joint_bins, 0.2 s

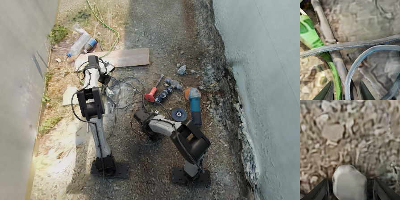R joints 50 103 56 -41 12 73, 222 -1 13, 19 -9 -98, -41 -91 1, 50. L joints 17 139 117 -45 13 44, 546 335 41, 42 -11 -90, -48 -87 -11, 26. Camera -105 0 1001, 48 3 -88, 8 -100 1

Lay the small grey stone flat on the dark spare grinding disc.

128 128 128 128 128 128 28 128 128 128 127 129 128 0
